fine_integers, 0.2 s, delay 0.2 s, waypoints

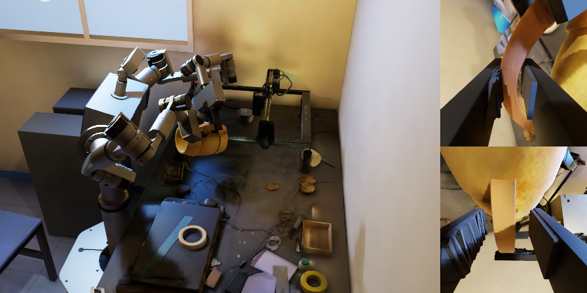R 291 -87 369, 29 67 -68, -33 74 59, 44. L 347 -66 363, 32 -74 -59, -58 34 -74, 17. Camera 510 -1498 1265, -9 82 -56, 99 10 0
29118,-8651,36867,-3002,25506,9662,4391,34653,-6555,36278,-11197,25660,-14222,1707

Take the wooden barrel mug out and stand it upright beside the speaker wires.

29195,-8702,36602,-2963,25505,9693,0,34653,-6562,36261,-11174,25647,-14217,0
